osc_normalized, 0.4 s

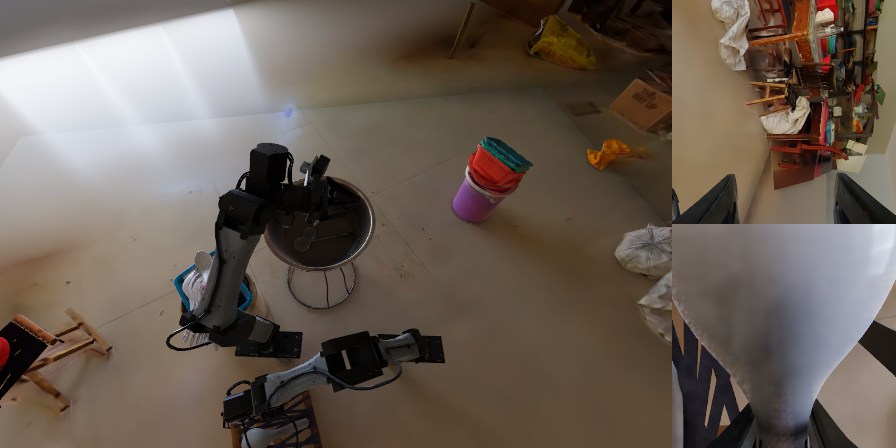R -150 206 359, -4 13 -99, 93 37 1, 23. L 211 -12 874, 7 -97 -23, -14 -24 96, 47. Camera -133 8 1352, 52 2 -85, 3 -100 0

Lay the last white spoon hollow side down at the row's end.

[0.000, 0.001, 0.000, -0.002, -0.003, -0.003, 1.00, 0.000, 0.000, 0.000, 0.000, 0.000, 0.000, 0.01]
